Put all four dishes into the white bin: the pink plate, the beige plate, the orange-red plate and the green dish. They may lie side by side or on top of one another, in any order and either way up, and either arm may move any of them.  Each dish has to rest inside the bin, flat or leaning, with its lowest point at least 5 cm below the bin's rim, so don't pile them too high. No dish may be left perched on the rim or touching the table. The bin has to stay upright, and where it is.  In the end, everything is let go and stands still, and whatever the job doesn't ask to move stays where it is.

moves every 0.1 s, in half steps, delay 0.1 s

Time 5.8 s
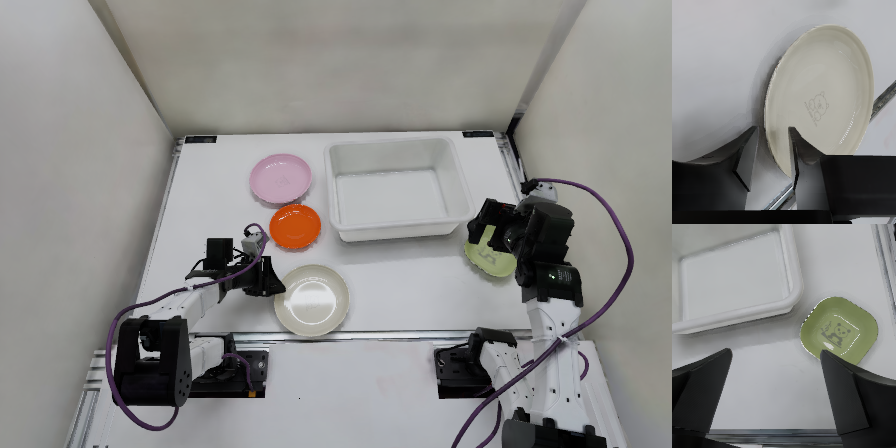C559 R587683358498551586598518492087 L464736341566565537575443467029

L500506527510488501493
L497502524506490503493
L494504516503490503494
L492504512500492503500
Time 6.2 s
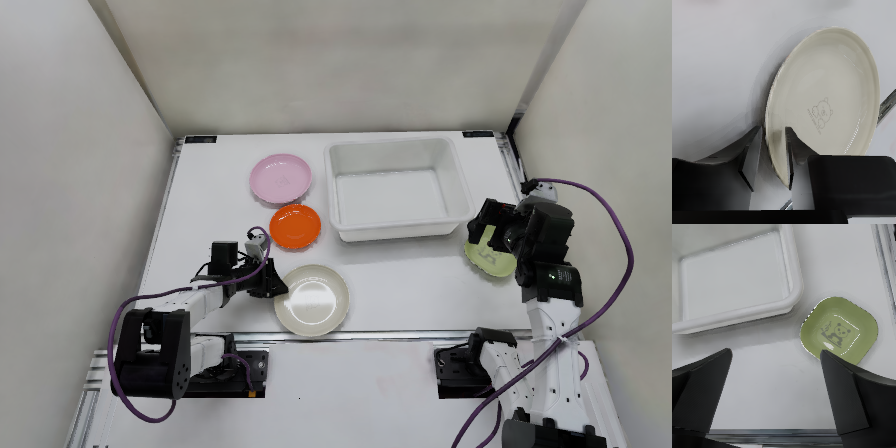C559 R587683358498551586598518492087 L466738342566564540575443466022

L492504509499492504500
L492504506499492504500
L493504505499492504479
L495502503500494503479
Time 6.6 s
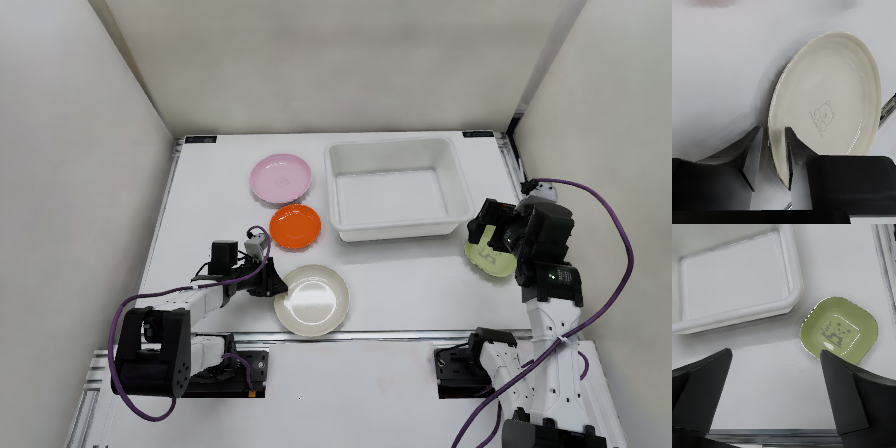C559 R587683358498551586598518492087 L465738343565564541576444467017

L497502503499496501488
hold
hold
hold
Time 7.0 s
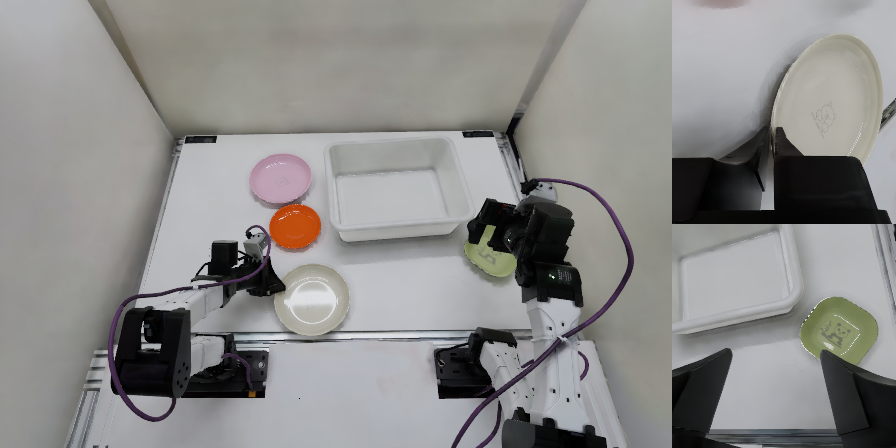C559 R587683358498551586598518492087 L465738343564564542577444469005

L503486500500500500496
L507470501500500497496
L514444502501500493496
L522418506501500487496
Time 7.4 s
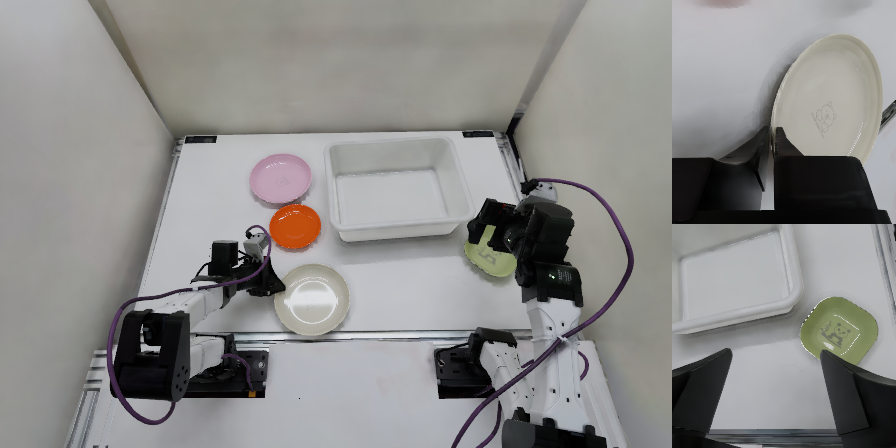C559 R587683358498551586598518492087 L465738343563565543577445469005

L522424509501502487496
L519444509499502489496
L514470499497504492496
L511482494494504492496
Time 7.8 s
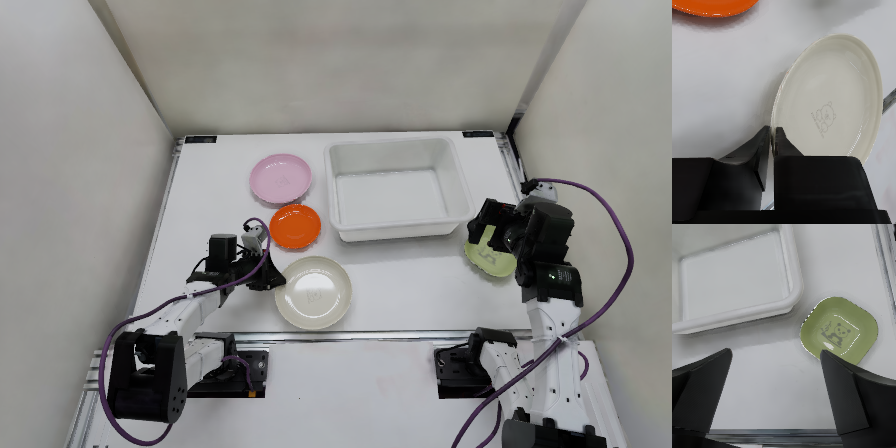C559 R587683358498551586598518492087 L467730344564563545577444469005

L511480499498504493496
L511478502500504492496
L512478505501504493496
L512480505503504494496
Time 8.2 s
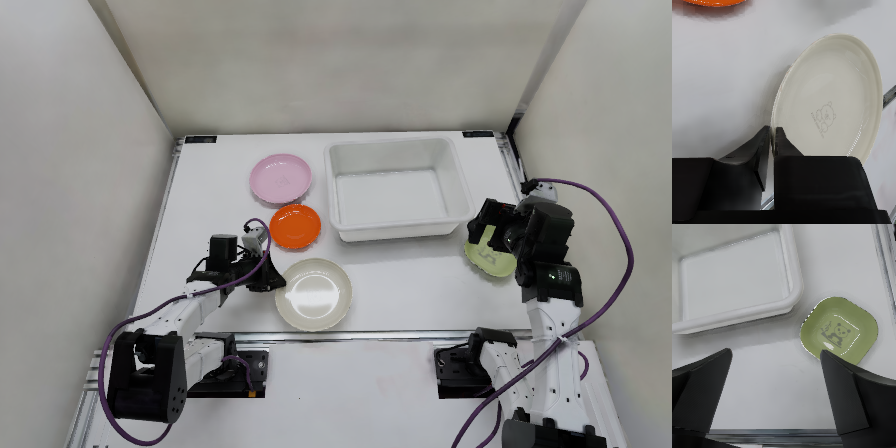C559 R587683358498551586598518492087 L467730344564564543577443471005

L509486502503504494496
L505494497
L503498497
hold
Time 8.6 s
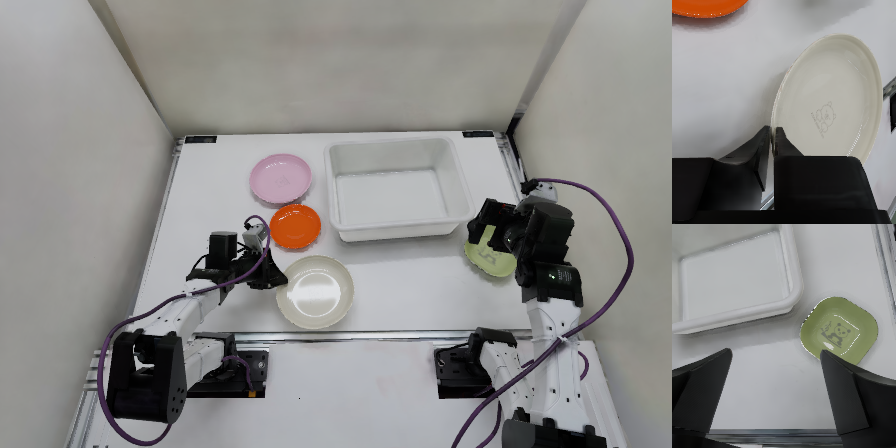C559 R587683358498551586598518492087 L468728344566561543575441469005

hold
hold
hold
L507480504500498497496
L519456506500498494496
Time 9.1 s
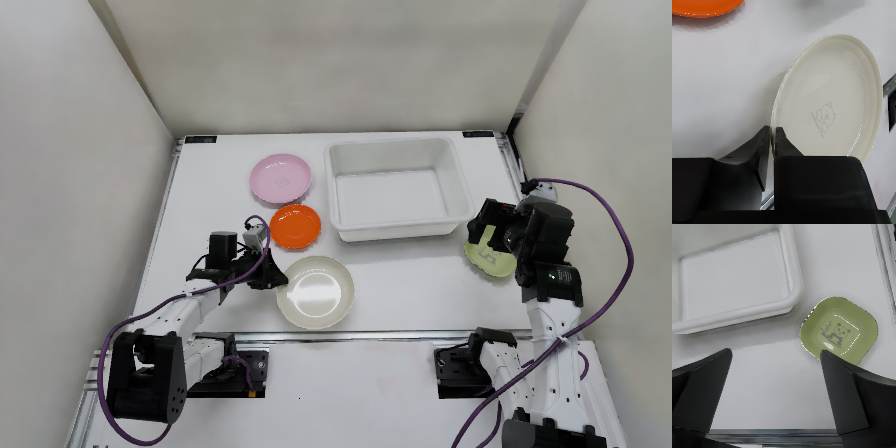C559 R587683358498551586598518492087 L468728344567561542574440469005

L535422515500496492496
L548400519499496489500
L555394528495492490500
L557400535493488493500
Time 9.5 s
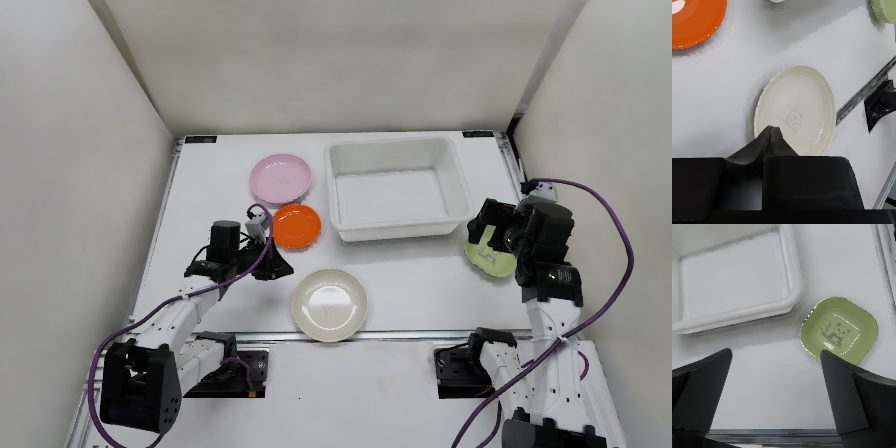C559 R587683358498551586598518492087 L475715347571555543570437466000

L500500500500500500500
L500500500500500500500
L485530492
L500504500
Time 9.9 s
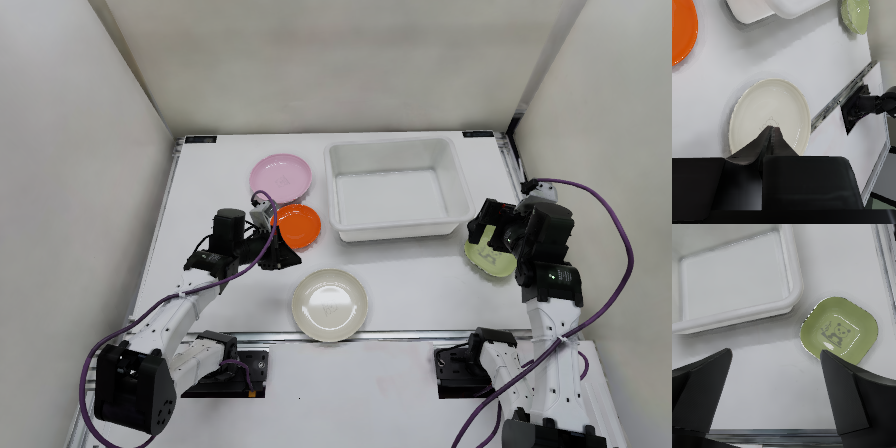C559 R587683358498551586598518492087 L479707348574552543566434465000

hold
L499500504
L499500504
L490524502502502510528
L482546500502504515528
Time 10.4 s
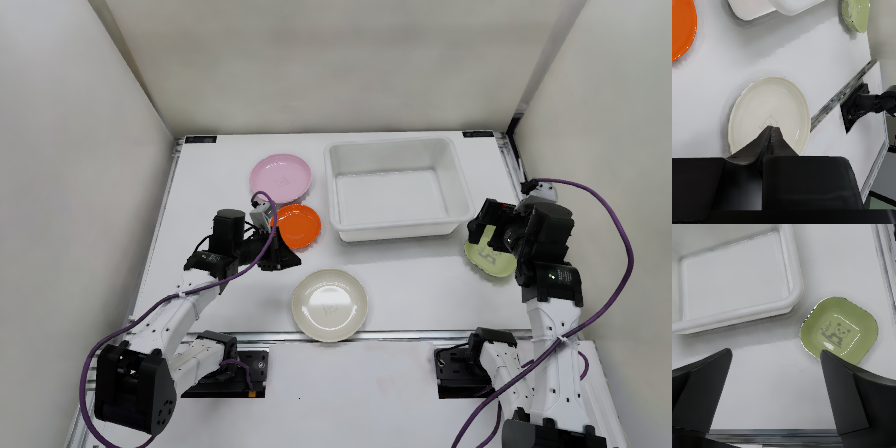C559 R587683358498551586598518492087 L479707347575552542566433465002

L474572496501504520524
L471590493498504523500
L470600489497504524500
L470588495498502523500
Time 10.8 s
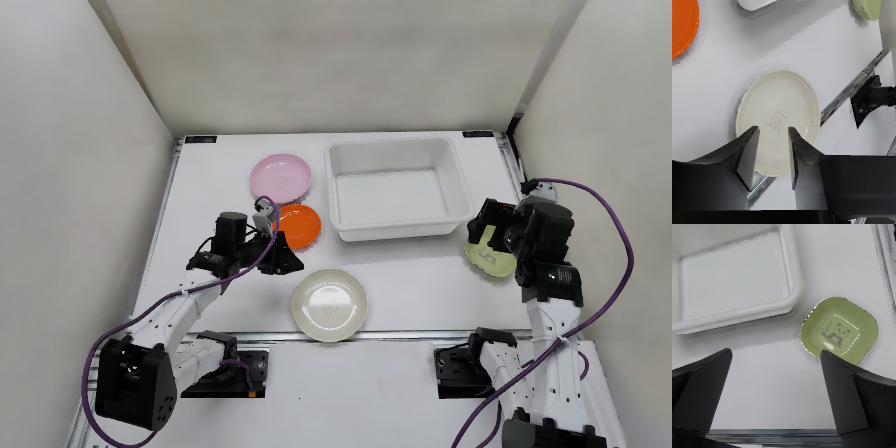C559 R587683358498551586598518492087 L478711347574554540567436462028

L473574500503500521500
L476564503504498517500
L479558503502498515500
L480554501501498514500
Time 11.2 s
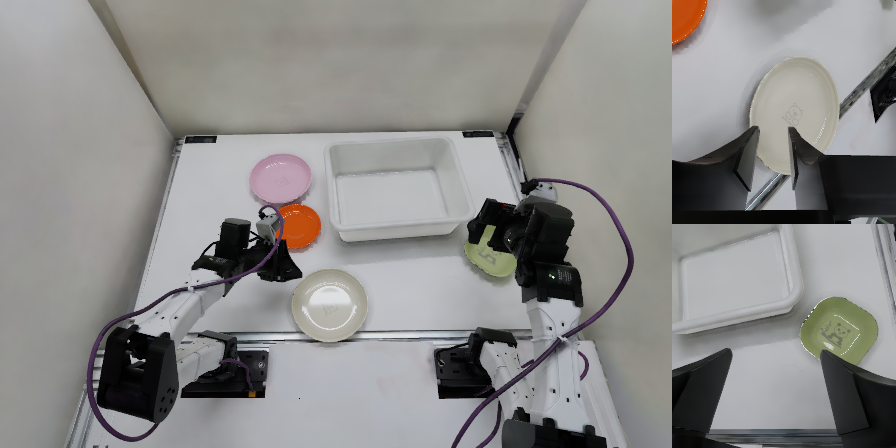C559 R587683358498551586598518492087 L477719345571560537570440461028

L482550502501498514500
L483548501502498513500
L486548498501498514500
L487548496499496513500
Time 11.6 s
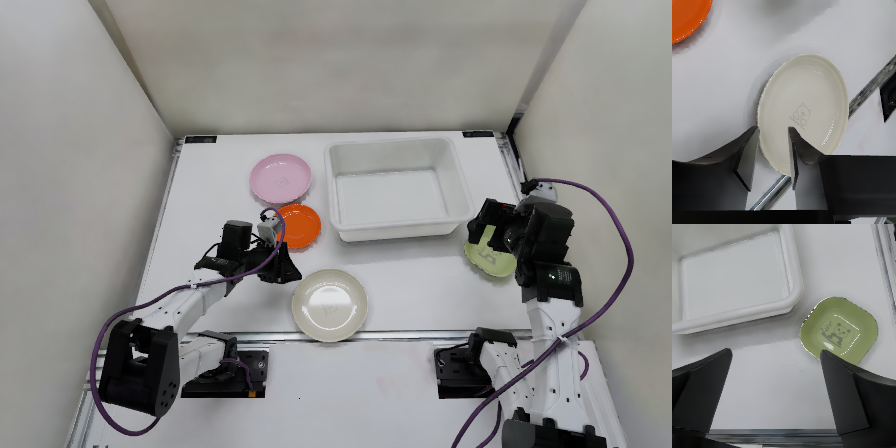C559 R587683358498551586598518492087 L476723345570561536571442460028

L487544496501496511500
L487540496499498510500
L487534496499498510500
L487530496499498510500
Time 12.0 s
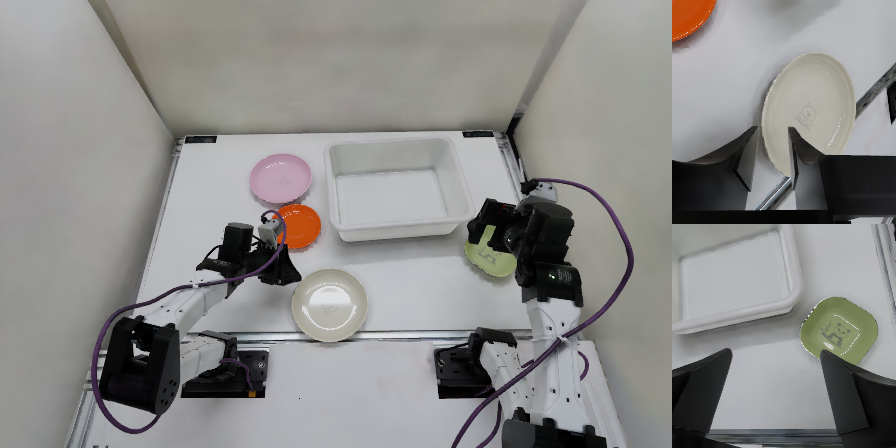C559 R587683358498551586598518492087 L475725345569562537572444460028

L487528496500498508500
L487528496500498508500
L490526496499498507500
L491518498499498504500
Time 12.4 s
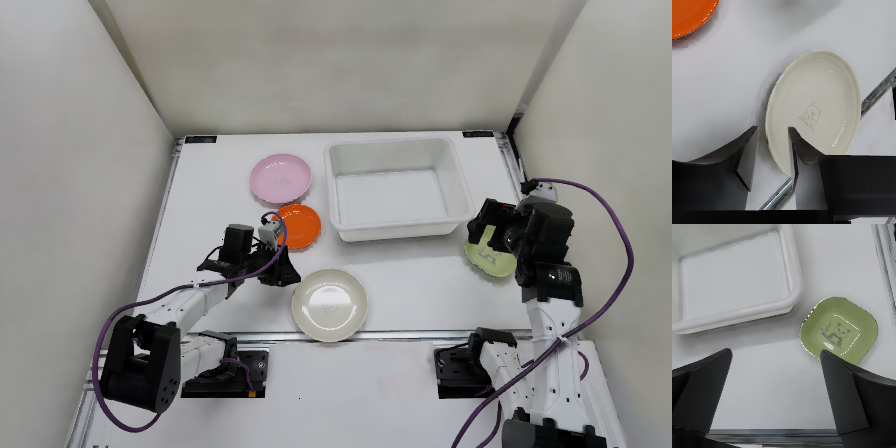C559 R587683358498551586598518492087 L475727345567564537574445461028

L496508502
hold
hold
hold
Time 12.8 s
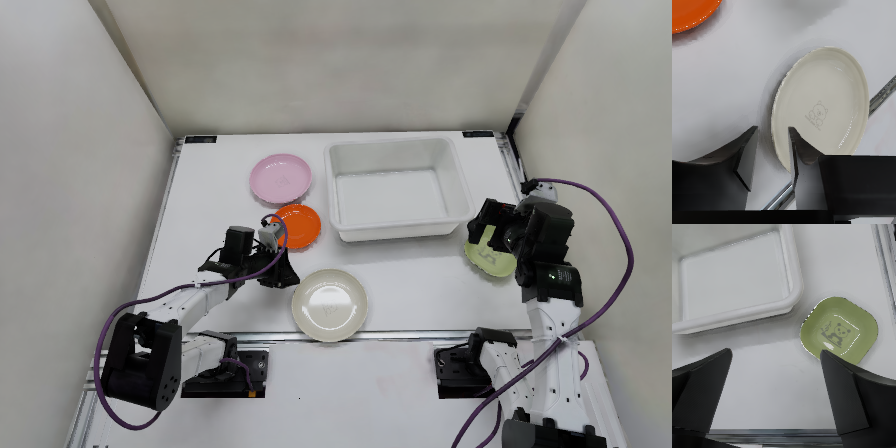C559 R587683358498551586598518492087 L474729345566565538575446461028

hold
hold
L511528488496500499500
L520554480
L523562478494498497500
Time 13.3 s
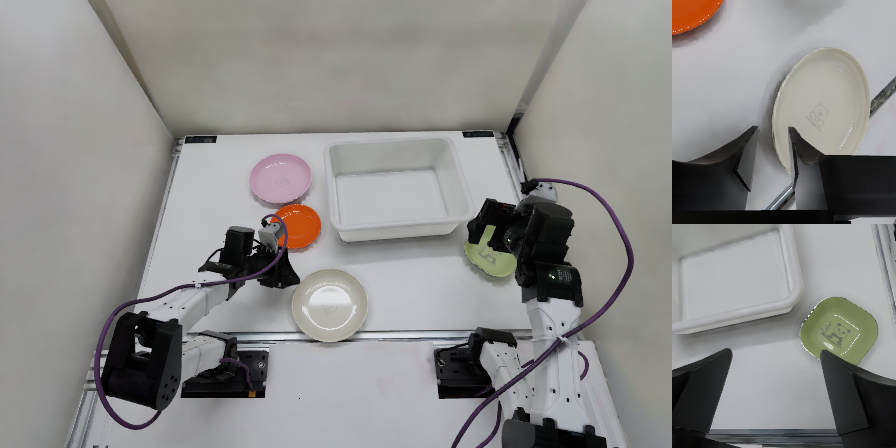C559 R587683358498551586598518492087 L474731344566565537575446461028

L523544489
L520516510504494496500
L516502515505494497493
L509502505500494497493
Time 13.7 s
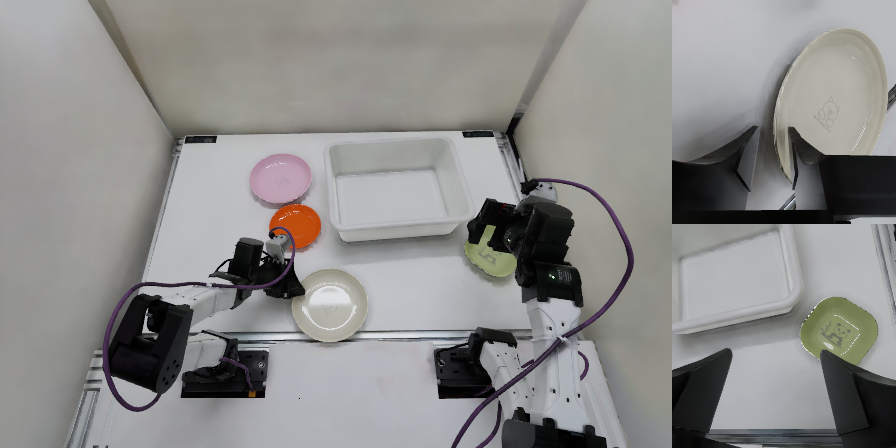C559 R587683358498551586598518492087 L477738341567566535574446461028

L503502500499496499495
hold
hold
hold
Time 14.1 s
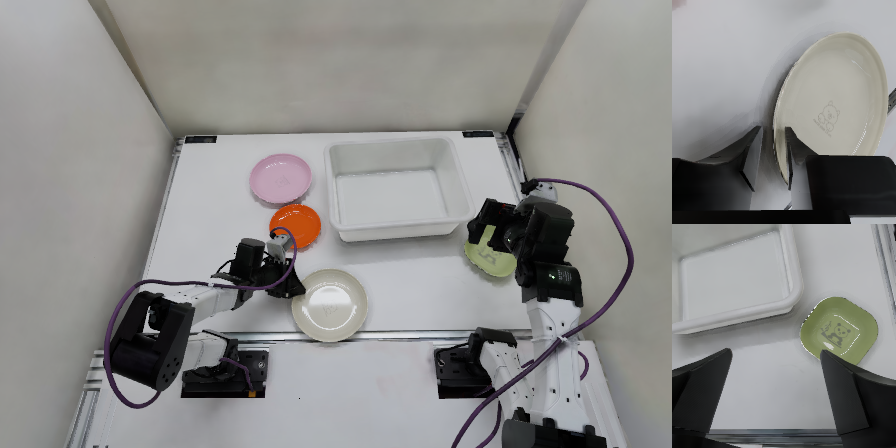C559 R587683358498551586598518492087 L478739342567565536574446461022

L503500500497496497479
L503500500499498499479
L503500500499498499488
L499504499
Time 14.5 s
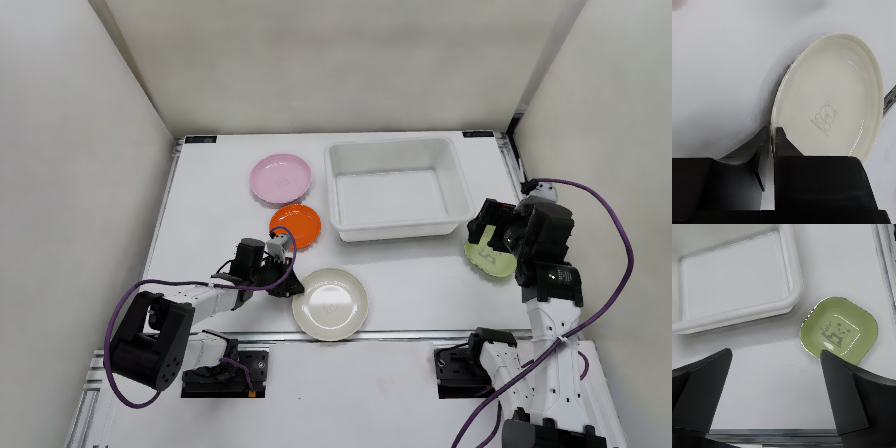C559 R587683358498551586598518492087 L478738342567564537574444462005

L497504500
L497502500
L503486500
L507468501500498497496
L519438503500498494496
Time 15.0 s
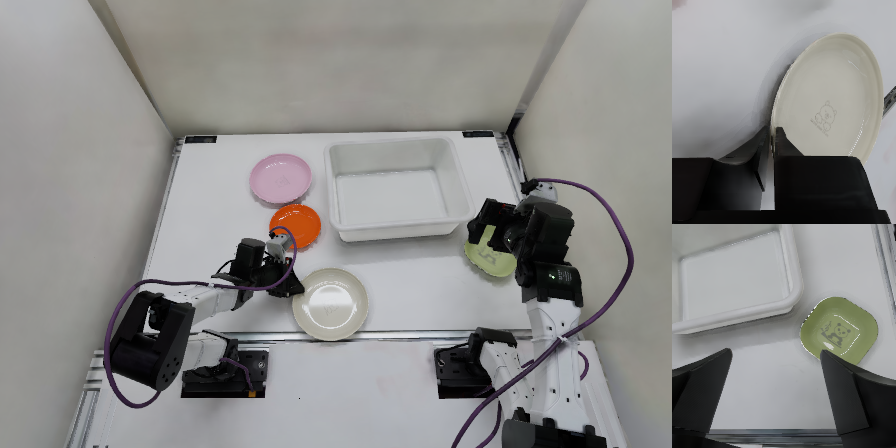C559 R587683358498551586598518492087 L478738342567564537574444463005

L529412507501496490496
L529416513502498489496
L522434514502498489496
L512464508498498493496
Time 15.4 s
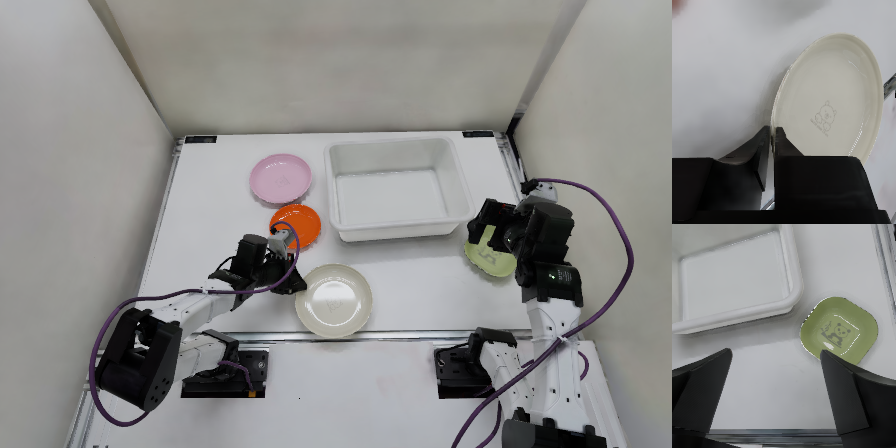C559 R587683358498551586598518492087 L480732342567564538574444463005

L507476504
L509472508500500494496
L512470511504502493496
L512470511504502493496
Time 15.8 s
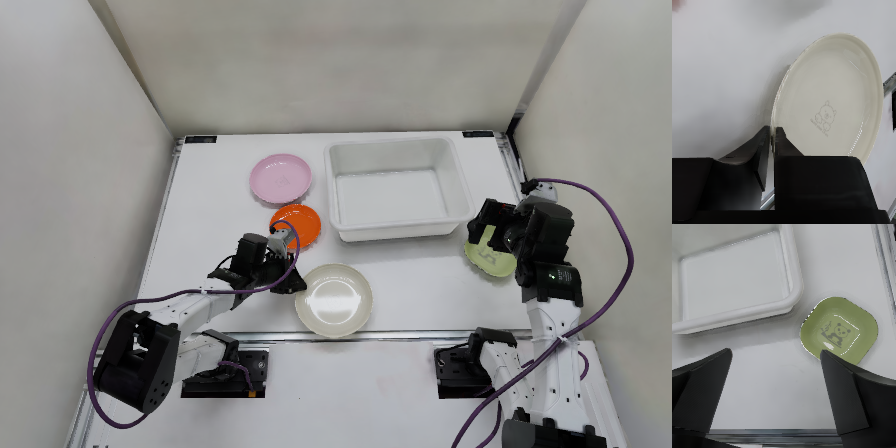C559 R587683358498551586598518492087 L480731341566565537575443466005

L509476508504502493496
L509484502503504494496
L505490497
L503494497
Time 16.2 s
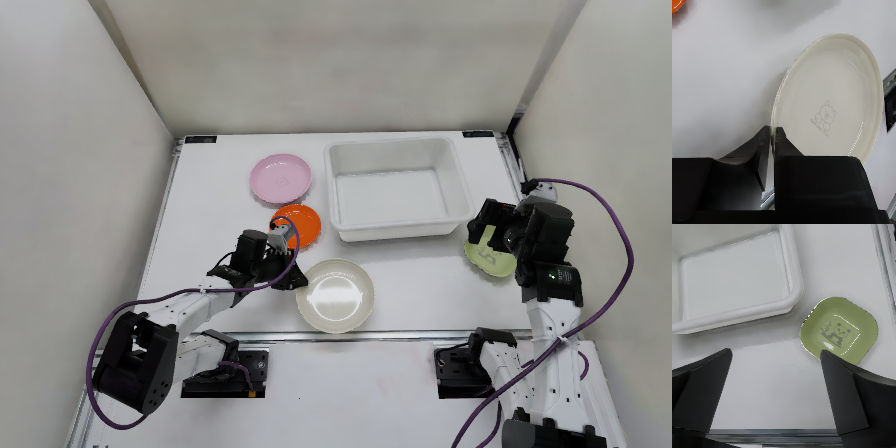C559 R587683358498551586598518492087 L481728343568563538574442465005

L501496499
hold
hold
hold
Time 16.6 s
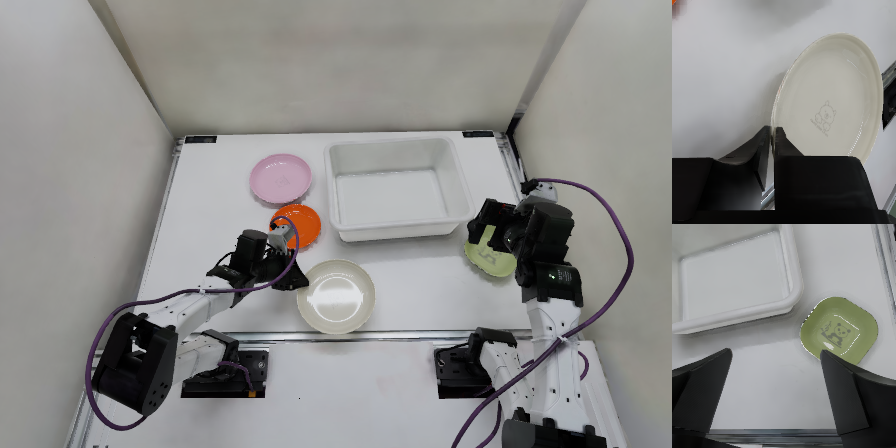C559 R587683358498551586598518492087 L482727342569562537572441464005

hold
L510478507501498499496
L522456512501496496496
L538422523501492493496
L550402528500490492496
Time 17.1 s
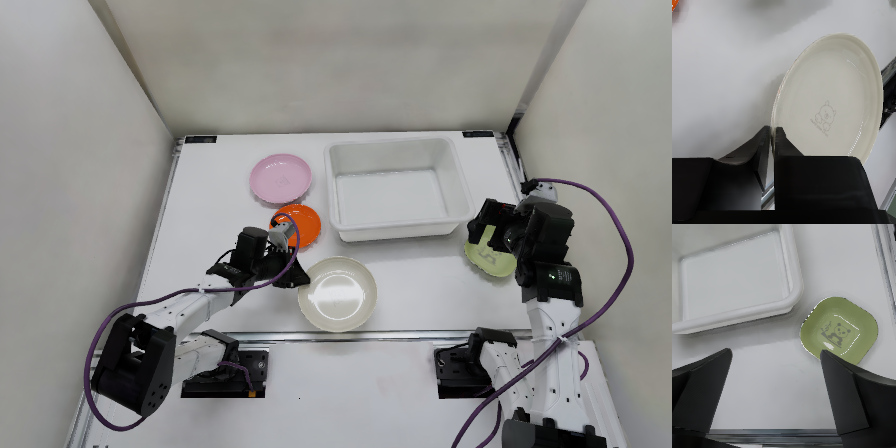C559 R587683358498551586598518492087 L484723343570560538571440463005

L557398541495484493496
L557402551491480495496
L559418566486476498496
L557436580483474501496
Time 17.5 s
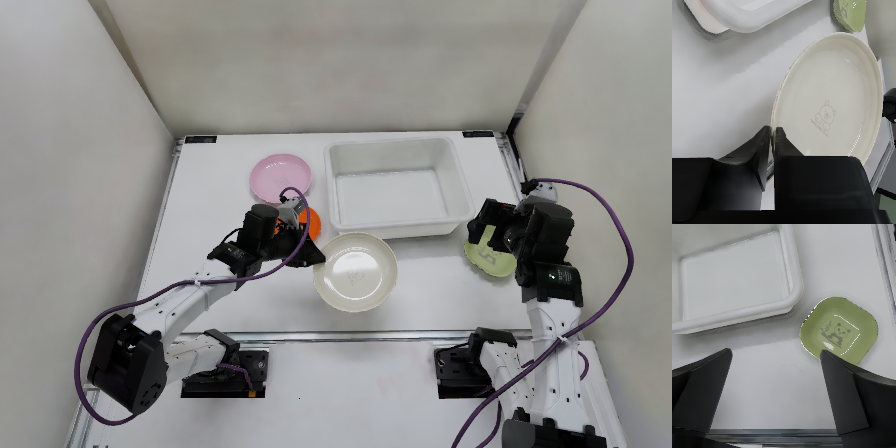C559 R587683358498551586598518492087 L495703350574553541567436461005

L550460582483474504496
L543476581485476505496
L537484576488476505496
L523498555489480506496
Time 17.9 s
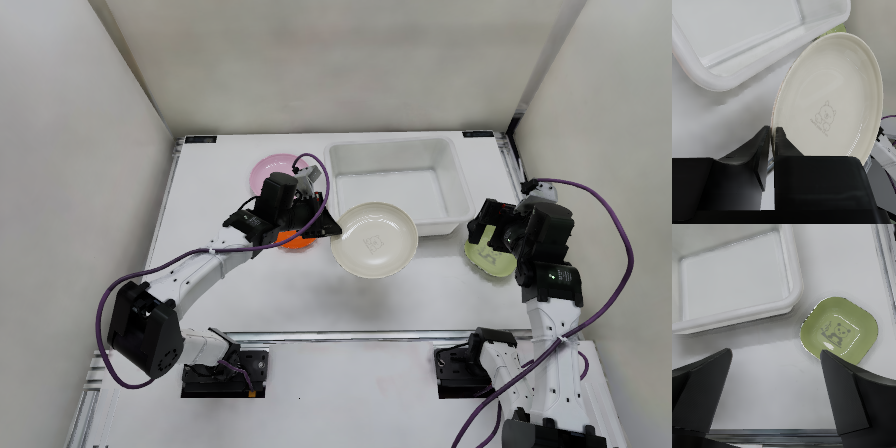C559 R587683358498551586598518492087 L504692362572554543568433470005

L524500560492482506496
L526502567493482507496
L536500583493480507496
L526506567495482506496
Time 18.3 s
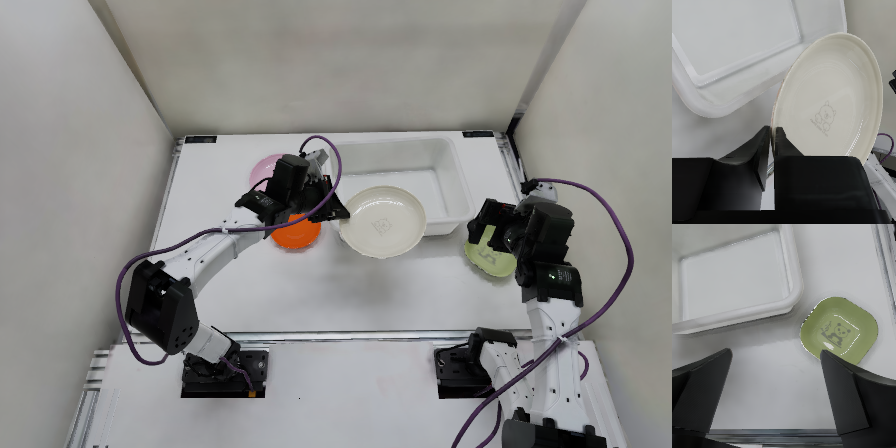C559 R587683358498551586598518492087 L509689371569556545570433476005

L525512565493482507496
L524516570493482507496
L533514586493482507496
L524518570495484509496
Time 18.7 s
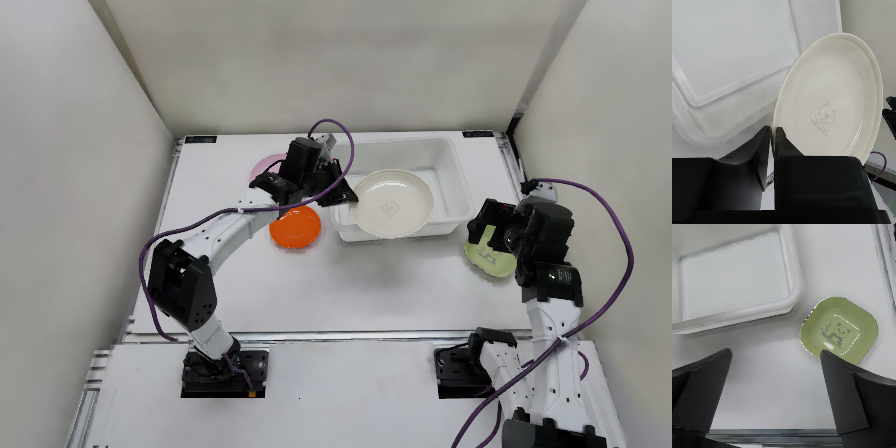C559 R587683358498551586598518492087 L514687381567557548571433481005

L521530567493482510496
L519534568493482510496
L527534586495480512496
L521534570496484510496
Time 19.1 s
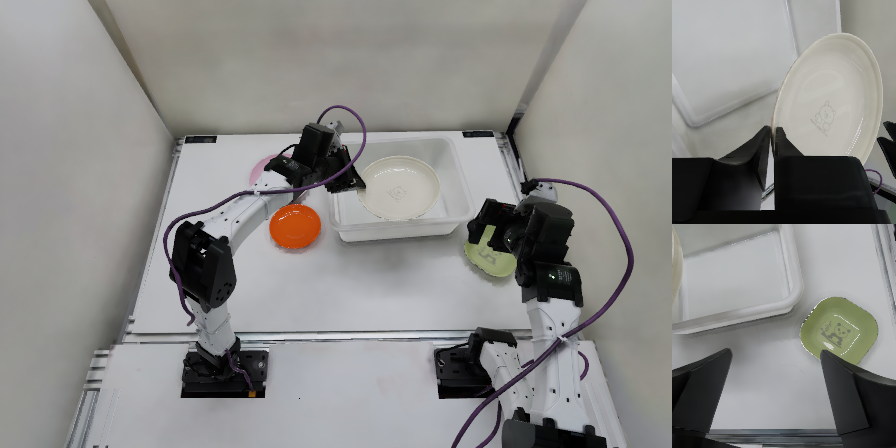C559 R587683358498551586598518492087 L518687390564559549573434485005

L518546567495484512496
L516552566495484512496
L523552582496482513496
L516548566498484511496
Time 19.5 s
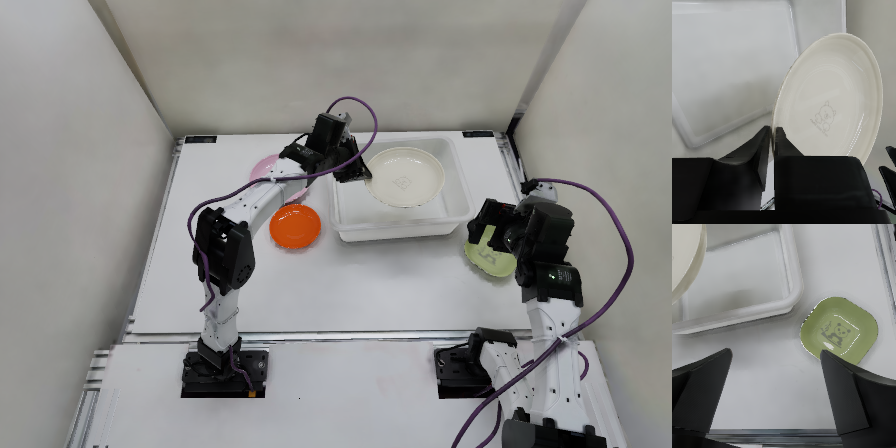C559 R587683358498551586598518492087 L523691402560562551576436489005

L512564559497484516496
L510572555497486516496
L518576567501486517496
L513568552501488514496
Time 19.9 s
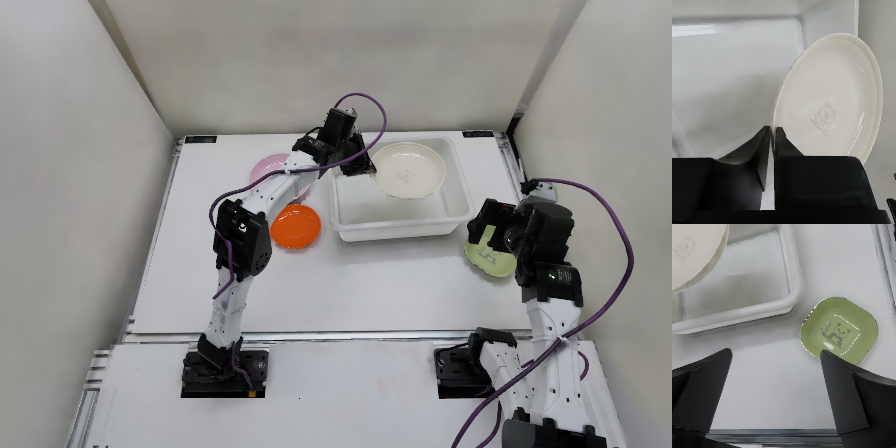C559 R587683358498551586598518492087 L527697411556564552578438492005

L506586538501490517496
L503592527504492520496
L507596534508494521496
L509582529511496518496
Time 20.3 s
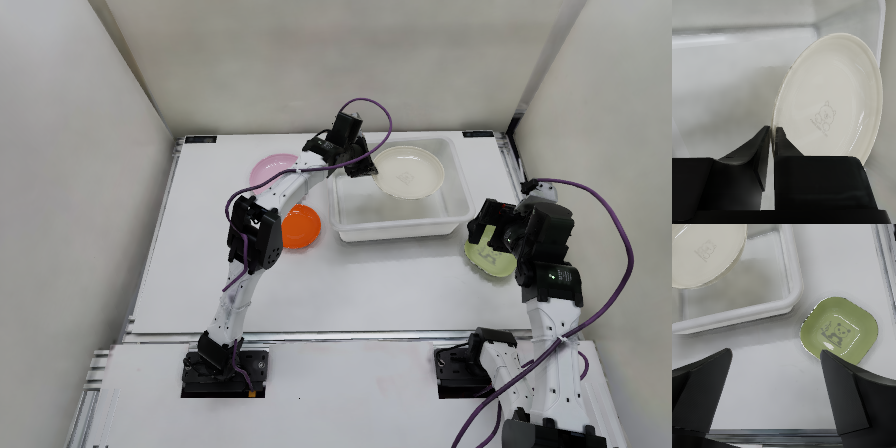C559 R587683358498551586598518492087 L528706415551568553581442495005

L501588525512498519496
L497578521517500518496
L494572519518500516496
L492578515514500515496
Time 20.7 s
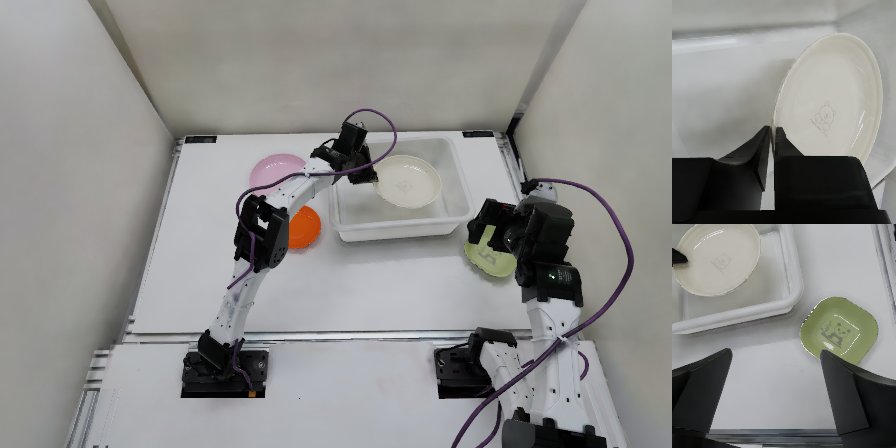C559 R587683358498551586598518492087 L529717417548570553585447493005

L494568513513500512496
L495560514512498511496
L495556514510498509496
L495554512509496508496
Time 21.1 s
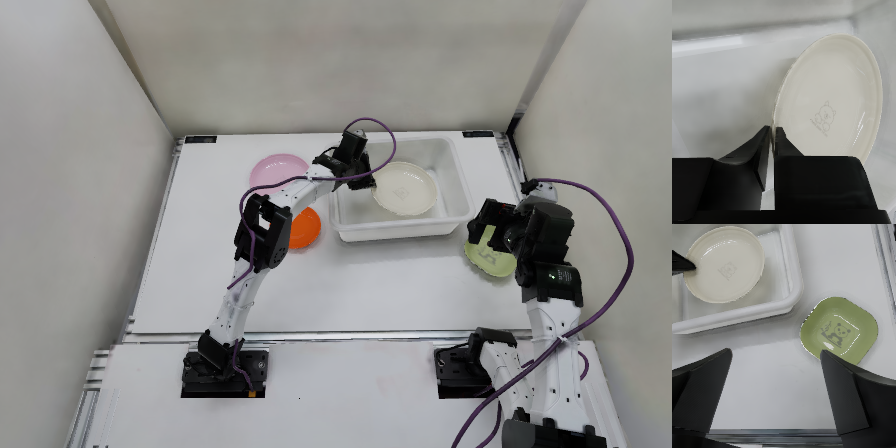C559 R587683358498551586598518492087 L529723417547570554586450490005

L496554510506496508496
L493560507505496510496
L495558506505496510496
L495556506505496510496
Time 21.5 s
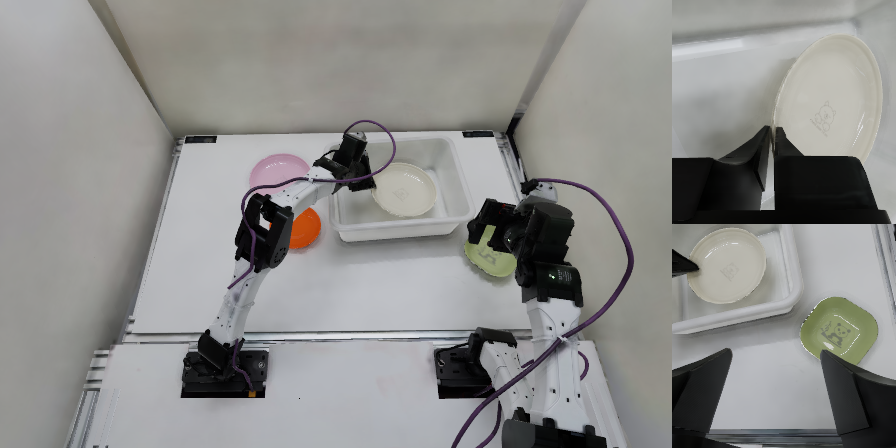C559 R587683358498551586598519492087 L529725418547569555586450489005

L493558505505496510496
L493552505503496508496
L492550503503496508496
L493544505503496508524
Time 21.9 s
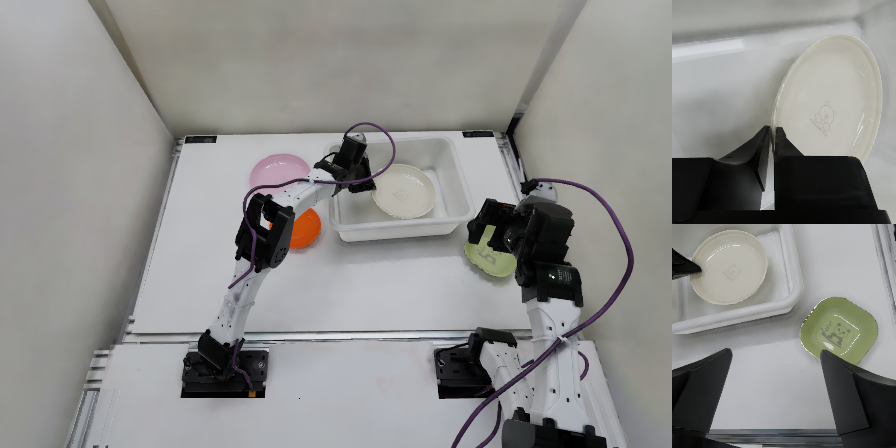C559 R587683358498551586598519492087 L529727418547568556586450488005

L493542505503496508524
L492542503502496510521
L492544500502496510500
L491544498499496510500
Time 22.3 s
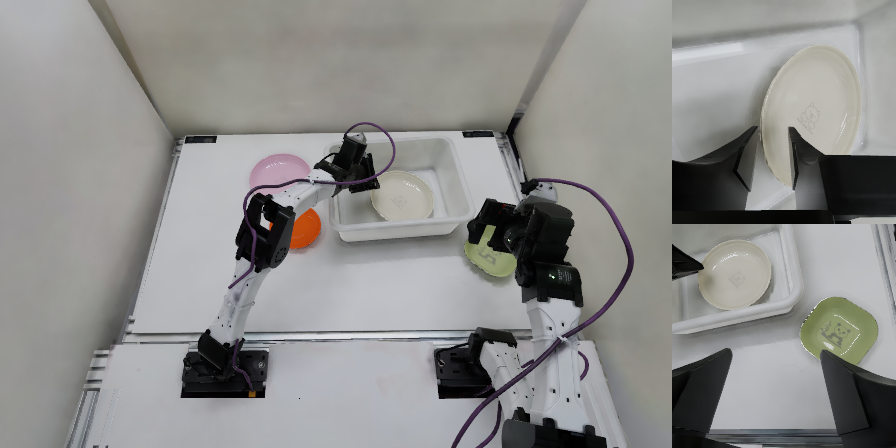C559 R587683358498551586598519492087 L529727419547567557586450488028

L491538498499496510500
L493524499499498507500
L494510500
L496510496
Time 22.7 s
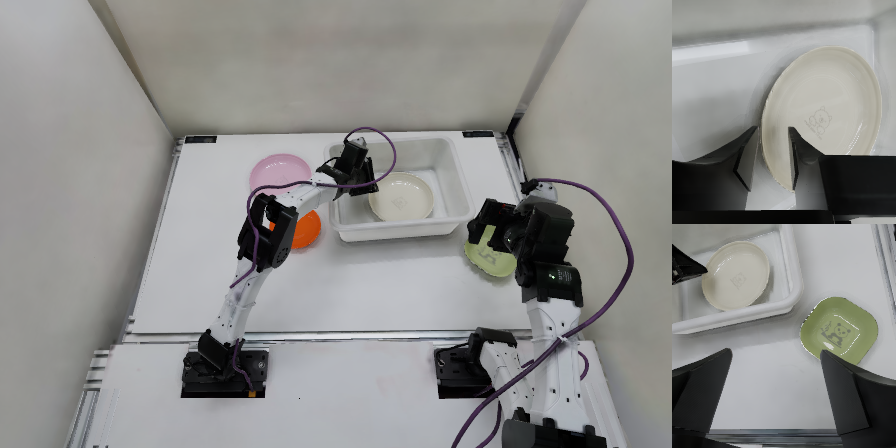C559 R587683358498551586598519492087 L528731419544568558588453489028

L497506495
L498502496
L500496497
L499496499
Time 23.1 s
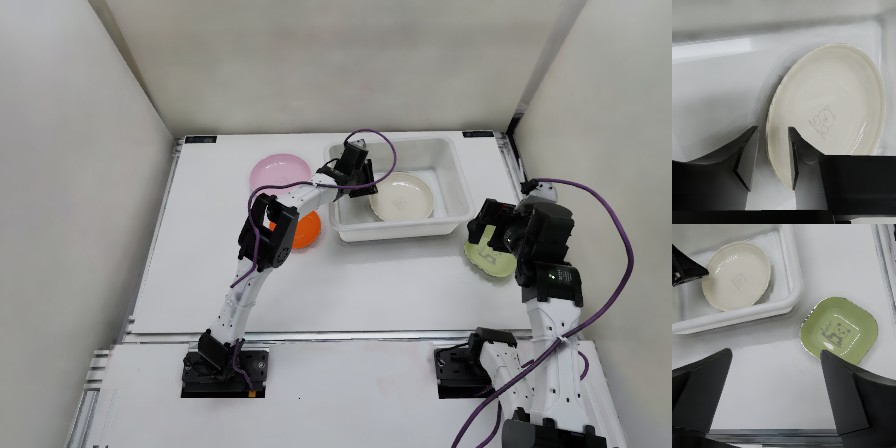C559 R587683358498551586598519492087 L528733419543569558588454489028

L500496497
L499496499
L500494500
L500494500
L500494500
L501492501
